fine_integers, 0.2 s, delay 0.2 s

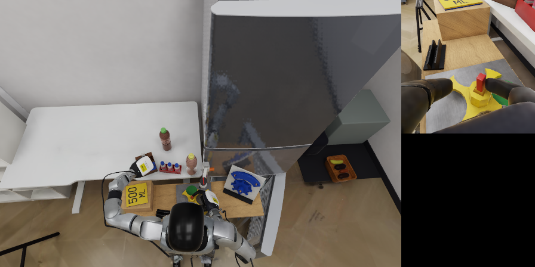R 214 -7 2, 13 86 -50, 99 -16 -2, 43, tips -19 94 191, -20 150 198, -18 100 111, -38 101 108, -57 105 101. L 372 291 68, 33 17 -93, 62 -78 8, 31, tips 10 96 192, 12 144 195, 12 102 112, 31 108 109, 50 113 101. Camera -126 -32 1278, 53 0 -85, 4 -100 2
21376,-681,186,-17324,-14615,-9817,4279,-1859,9405,19072,-1962,15017,19827,-1828,10049,11087,-3759,10147,10751,-5685,10532,10144,37237,29116,6790,-28614,-10210,-5754,3117,1002,9641,19154,1166,14411,19533,1230,10213,11213,3140,10795,10920,4960,11331,10131

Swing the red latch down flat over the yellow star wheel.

20035,869,213,-17176,-14679,-9865,4013,-1860,9463,19049,-1963,15032,19831,-1830,10046,11096,-3759,10147,10750,-5681,10536,10133,37238,29100,6784,-28597,-10224,-5751,3177,1003,9637,19156,1166,14410,19532,1229,10214,11212,3139,10795,10918,4955,11334,10120
